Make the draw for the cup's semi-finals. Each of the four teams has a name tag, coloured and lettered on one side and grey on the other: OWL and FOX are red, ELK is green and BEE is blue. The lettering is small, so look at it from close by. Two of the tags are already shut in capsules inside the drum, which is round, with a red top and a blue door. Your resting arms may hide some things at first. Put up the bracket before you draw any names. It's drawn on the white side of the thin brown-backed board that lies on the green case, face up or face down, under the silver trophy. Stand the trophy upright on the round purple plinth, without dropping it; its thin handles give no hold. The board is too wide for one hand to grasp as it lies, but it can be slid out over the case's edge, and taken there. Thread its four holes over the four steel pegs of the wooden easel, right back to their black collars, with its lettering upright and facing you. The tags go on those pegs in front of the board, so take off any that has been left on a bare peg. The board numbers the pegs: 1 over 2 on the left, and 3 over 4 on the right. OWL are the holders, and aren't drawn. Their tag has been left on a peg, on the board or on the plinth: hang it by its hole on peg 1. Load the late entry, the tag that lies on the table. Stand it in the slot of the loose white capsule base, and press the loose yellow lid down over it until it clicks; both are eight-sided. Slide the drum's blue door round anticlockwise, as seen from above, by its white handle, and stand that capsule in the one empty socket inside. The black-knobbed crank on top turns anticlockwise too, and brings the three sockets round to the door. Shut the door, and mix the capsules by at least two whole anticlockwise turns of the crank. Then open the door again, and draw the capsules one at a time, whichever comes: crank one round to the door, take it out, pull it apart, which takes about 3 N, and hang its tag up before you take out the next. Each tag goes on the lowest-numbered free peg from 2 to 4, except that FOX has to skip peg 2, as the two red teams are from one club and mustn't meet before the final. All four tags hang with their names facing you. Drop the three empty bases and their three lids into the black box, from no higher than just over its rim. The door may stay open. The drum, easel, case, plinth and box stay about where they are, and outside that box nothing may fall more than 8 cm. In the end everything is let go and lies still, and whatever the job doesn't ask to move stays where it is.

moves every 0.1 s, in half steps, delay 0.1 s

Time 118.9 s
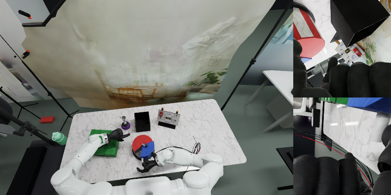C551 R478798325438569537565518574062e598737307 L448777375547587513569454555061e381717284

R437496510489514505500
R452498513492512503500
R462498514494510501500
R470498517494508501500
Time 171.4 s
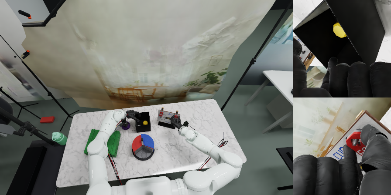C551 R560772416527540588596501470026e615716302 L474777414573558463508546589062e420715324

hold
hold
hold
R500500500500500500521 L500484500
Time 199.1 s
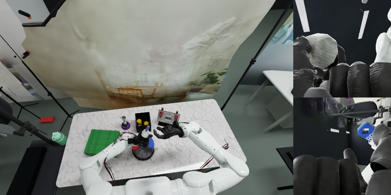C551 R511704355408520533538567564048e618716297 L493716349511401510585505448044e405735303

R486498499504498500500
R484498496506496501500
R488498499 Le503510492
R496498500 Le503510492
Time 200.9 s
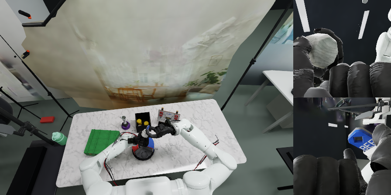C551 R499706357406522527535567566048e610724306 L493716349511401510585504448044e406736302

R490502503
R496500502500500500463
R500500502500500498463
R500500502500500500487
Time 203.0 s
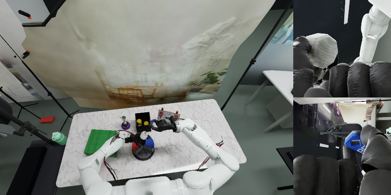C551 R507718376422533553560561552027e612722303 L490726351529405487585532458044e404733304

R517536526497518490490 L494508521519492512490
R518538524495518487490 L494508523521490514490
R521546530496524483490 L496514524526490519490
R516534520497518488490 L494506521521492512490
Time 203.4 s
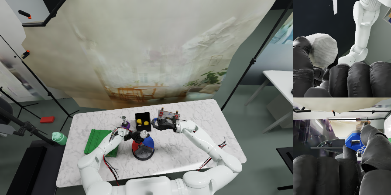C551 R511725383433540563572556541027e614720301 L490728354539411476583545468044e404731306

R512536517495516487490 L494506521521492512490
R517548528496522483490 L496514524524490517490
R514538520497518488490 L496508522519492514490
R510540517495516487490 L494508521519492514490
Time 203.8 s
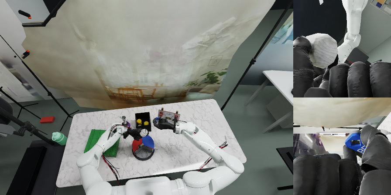C551 R515733389448548571583548529027e615719299 L489730358548420465580557480044e404727308

R511552525495520485490 L494514521524490517490
R508544519497518488490 L494510521521492512490
R504548517495516487490 L494510519519492512490
R506556521495520485490 L496514522523490514490
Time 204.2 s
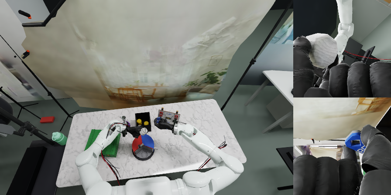C551 R518743394463554576590540515027e615720299 L489733361558430458575566493044e403724310

R504552521495518487490 L494510519521492514490
R502554518495516487490 L494508519519492514490
R504560523497518486490 L496512522523492514490
R502560520497518486490 L494510521521492512490
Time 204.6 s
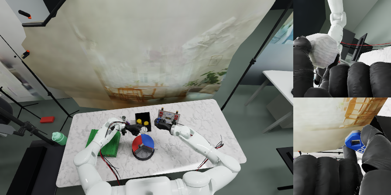C551 R520755400483559579596529500027e612724301 L488736365568445451567574509044e401721310

R502564520495518487490 L494510521521492512490
R502566522495518485490 L494514521521492514490
R500568522495518485490 L496512522521492514490
R498566522495518485490 L496512522523492514490
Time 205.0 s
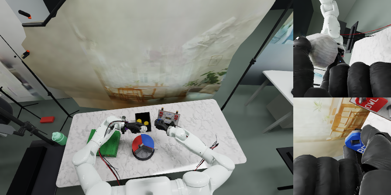C551 R522769405500562579597518486027e607730303 L488739370575459448558578523044e400719311

R500566524497518486490 L494512521523492514490
R500564524497518486490 L494512521521492512490
R503560530497516488490 L493516525527490515490
R504554539497514490490 L493520531530488519490
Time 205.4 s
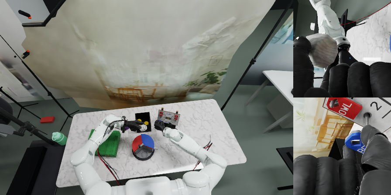C551 R523782410517562577596507473027e601735307 L487742374582476447548578540044e398716310

R505530527499508494490 L492520535532488519490
R499508510 L494522536532488519490e493498493
L494526538532488519490e496502496
R496498500 L494526542530488517490
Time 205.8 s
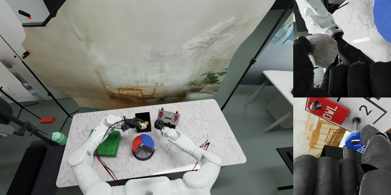C551 R524786414522562575595504469027e597737309 L486747381587498451534573559044e397715310

R496498500 L491530545530490517490
R496498500 L493532548532490519490
R496498500 L494534554532488519490
L494536554530490519490
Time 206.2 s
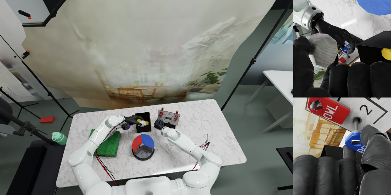C551 R524786414522562576595504469027e597737309 L484754391590521461519561577044e397715310

L494540556528490519490
L494540560528490519490
L496528542519494514490
L496528542517494514490
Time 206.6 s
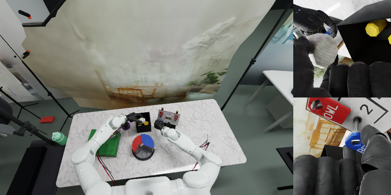C551 R523786414522562576595504470027e597737309 L483762402588540473506546589044e401716313

L492534555522492516490
L495530546519494512490
L496528540517494512490
L494530540517494512490
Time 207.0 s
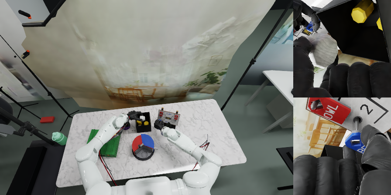C551 R523786414521562576595504470027e596737309 L482768412584552484498532595044e405717315

L496530534513494509490e523518508
L495526526509496507490e520518504
L498512516506496503490
L497512510
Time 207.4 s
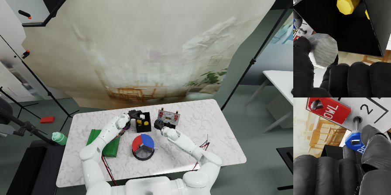C551 R523786414521562576595504470027e596737309 L482773417581558491493525597044e409719317

L497516506502498502490
L497518506
L498518504502500502490
L498518504
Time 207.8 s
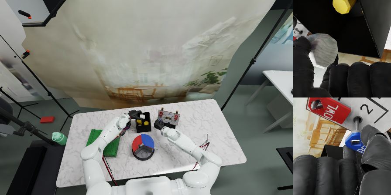C551 R523786414521562576595504470027e596737309 L482775418581558492492524597044e410720317

L498518504502498500490
L500516504
L498512502
L498506500
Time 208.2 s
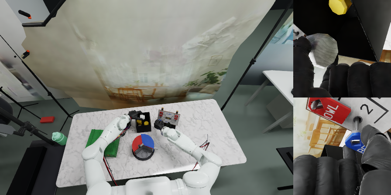C551 R523786414521562576595504470027e596737309 L482778419581559493492523597044e411721317

hold
hold
hold
R503506510504498496490 L498502500502500502525
R508512521509498495490 L498502500500500502525
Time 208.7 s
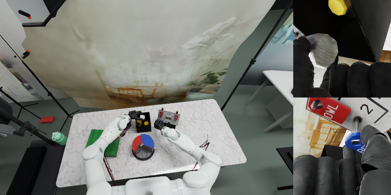C551 R523786414521561576595504470027e596737309 L482778419581559493492523597045e412722318

R510514515505500494490 L498500500500500500516
R509512515
R506506519
R510506519
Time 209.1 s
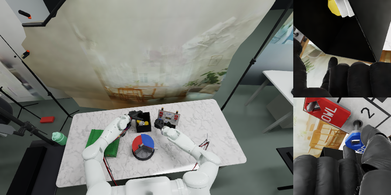C551 R524788418522559578596503471027e595738310 L482778419580559493492523597061e412722317

R509506513
R507506511
R505508513
R507508515
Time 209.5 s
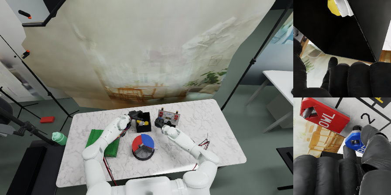C551 R525788421522559578596503471027e593738312 L481778419580559493492522597061e411722317

R507508513
R505504507
R504504502
R504504500
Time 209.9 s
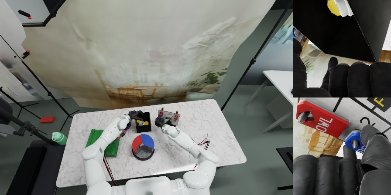C551 R526789422522559578596503471027e592738313 L481778419580559493492522597061e411722317

R502502500
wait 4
R502502500500500500521 L500484500
R502502500500500500521 L500466500
R502500500500500500513 L504452500
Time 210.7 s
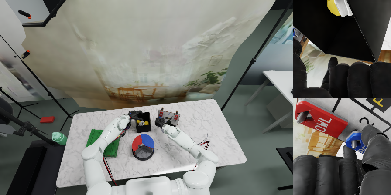C551 R526789422522559578596503471033e592738313 L481777419580559493491523597061e411721317

L504448502
L501470472505512507500
L498492441510522515500
L498504445509518513500
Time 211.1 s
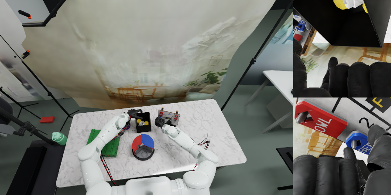C551 R526789422522559578596503471040e592738313 L480770414576564490497519598061e405717315

L500504444509520513500
L499502436510524517500
L501502450507518513500
L503498448509518515500
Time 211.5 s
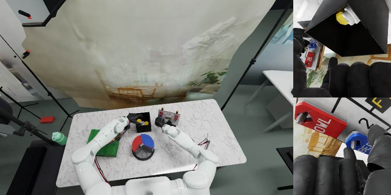C551 R526789422522559578596503471040e592738313 L480771403568572485509513599061e398715311

L501498434514524520500
L503498452509516513500e478498478
L503498450507516511500e480500478
L501498436510522515500
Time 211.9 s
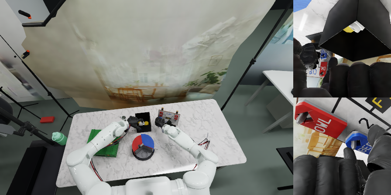C551 R526789422522559578596503471040e592738313 L479771394558580483519507598061e394713307

L502500446509518513500
L501502448507516511500
L497502447509516511500
L498504445507514509500
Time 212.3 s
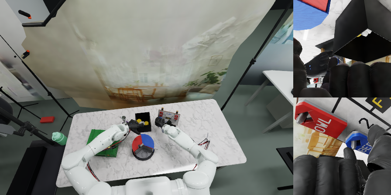C551 R526789422522559578596503471040e593738313 L479772384548586482531503595061e390712303

L501502456505512507500
L501500474504508504500
L500504482504506504500
L500508482504506504500
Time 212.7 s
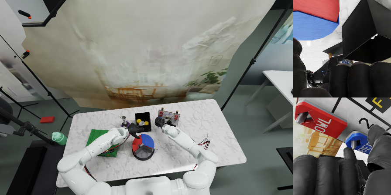C551 R526789422522559578596503471040e593738313 L478773376543589482537501593061e387710299

L502508480502506502500
L502508482
L500508482502504502500
L500510482
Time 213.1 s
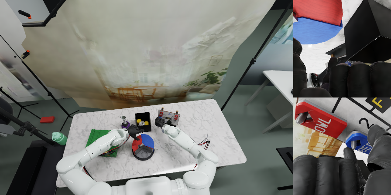C551 R526789422522559578596503471040e593738313 L478774374540590482540500592061e386710298

L502508484502504502500
L501508486
L501504490
L503502494
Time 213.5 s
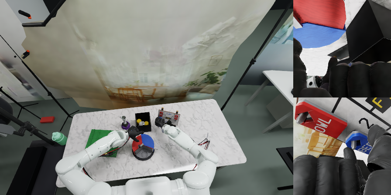C551 R526789422522559578596503471040e593738313 L478775371539591483542500591061e385710297

hold
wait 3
R495498489 L502520498
R492494477 L502538498
R491494469 L498548496
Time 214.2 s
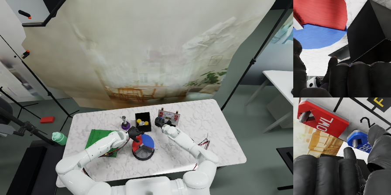C551 R525788420522558578596503471040e593738312 L478778371539591483542499591061e386711297

R493494469 L499544494
R493494471 L504526482
R493494471 L507512469
R493492469498498500500 L516502457
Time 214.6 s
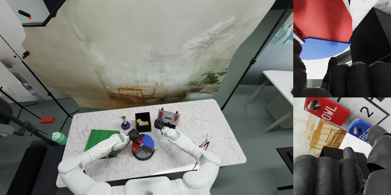C551 R524787415522558578596503471040e596737309 L478784369539591483542499591061e386713297

R495492467498496500500 L523502452
R502488466496492502506 L539504458
R504488460492488501506 L548504467
R506486462492486501506 L553500489
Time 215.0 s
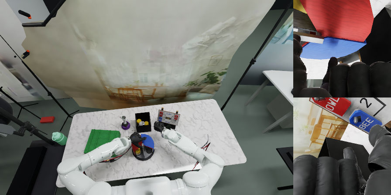C551 R523785407517561577597503476045e601735306 L484784361538591483541500591061e387714297

R504486464494486501500 L556498500
R506488464494486501505 L543498512
R506488464494488501500 L528498519e520518518
R505486466494488501505 L514498518e513514509
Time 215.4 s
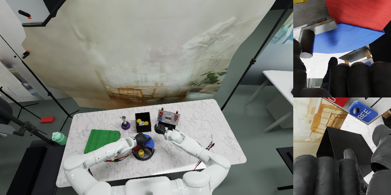C551 R524783401509565575599503485049e606731304 L493784362538591482542500591062e390717301

R504486466492486501500 L509498511
R504486466494488501505 L502494500
R501486468494488501500 L498486496
R498486464494488501506 L496462498
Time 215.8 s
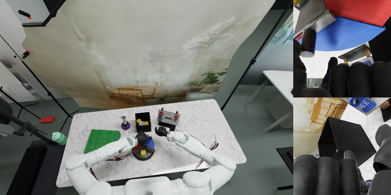C551 R524780393500569572600504495054e611726301 L494784362538590482542500591062e391717301

R500486464494488501505 L494438503498500496500
R494484459492488501505 L483436512496500483500
R492484457492486501500 L470450517493498473500
R481478448492484501500 L457464524489494469500
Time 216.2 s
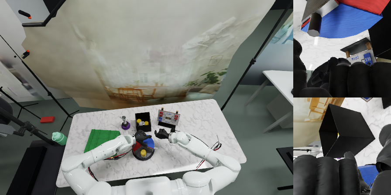C551 R522776384493573568600505505059e614722298 L492773363548585478543499590062e388715298

R476476443492484501500 L454470521485492466500
R482484464496490502500 L468484517492494481500
R475486469496494502500 L472488513493496485500
R460484460494494501500 L477480510492498477500
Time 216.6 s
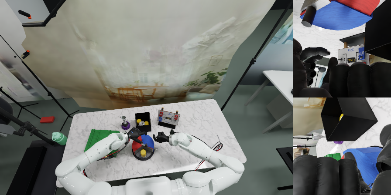C551 R519773376488576564599507512059e616720297 L486768365563573473541499591062e384714293

R451480451496492502500 L466482517492494477500
R447488452496490500500 L466484517490496477500
R445498450494490499500 L468480515491496475500
R444500454494490499500 L468482517490494477500
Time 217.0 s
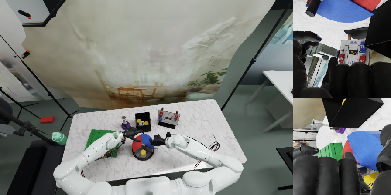C551 R509771366484579560598507517059e615722299 L480764367575559470538498592062e383714291

R446508456494488497500 L469482513490496477500
R446518456494486495500 L466480515490496477500
R448522456492486495500 L466482515490496479500
R450526459493484493500 L470482515492496477500e501516492
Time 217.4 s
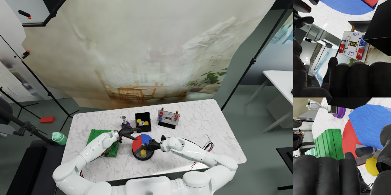C551 R498774357481582554597505526059e610726302 L475760369584543468536499593062e383715289

R454530463495484493500 L472484513492496479500e503516492
R461530470495488493500 L477486512492496481500
R468526475495490493500 L481488510493498485500
R476522481496492496500 L489494507497498492500
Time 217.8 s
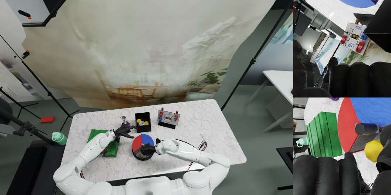C551 R491780351480585549594502534059e605731305 L470757371590529468534499594062e383717288

R483522488498494498500 L498498504
R489520491498496498500
R491516493
R491512493498498498500
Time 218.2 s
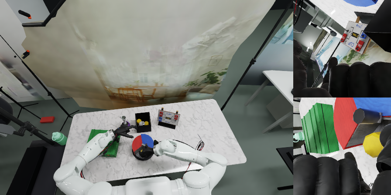C551 R488783348480586547593502537060e602733307 L470757371590529468534499594062e383717288

R490514495498496496500
R490514495
R492512495
R494510495
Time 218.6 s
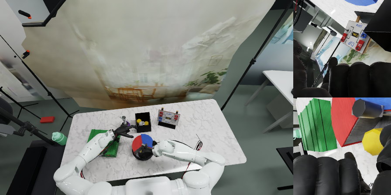C551 R486785347480586546592500539060e601734308 L470757371590528468534499594062e383717288

R496506498
hold
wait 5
R500510502492510497500
R498518502484520494500
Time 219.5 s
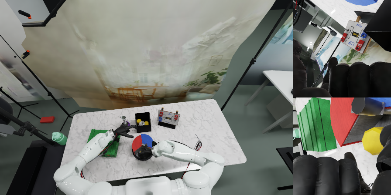C551 R486786347481587546593500538060e600735307 L470757371590528468534499594062e383717288

R496518502480524496500
R496518502480526496500
R498522504486520497500
R496522500490514499500
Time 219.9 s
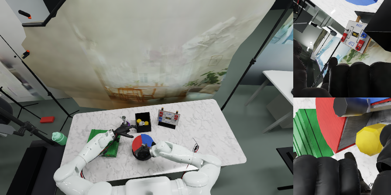C551 R486790347492593537598500522060e596740306 L470757371590528468534499594062e383717288

R500518500494508499500
R498514500e497496508
R500514502e501492512
R502516502
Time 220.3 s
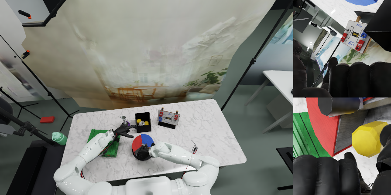C551 R485794347493594534598501517060e595742305 L470757371590528468534499594062e383717288

R504516504
R502514502
R500510502
R498504500500500500468
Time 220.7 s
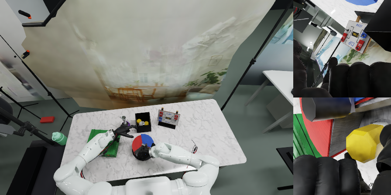C551 R485797347494594534599500517060e595741306 L470757371590528468534499594062e383717288

R498500500500500500468
R498498500500500500487
R500498500500500500491
R500498500500500500491
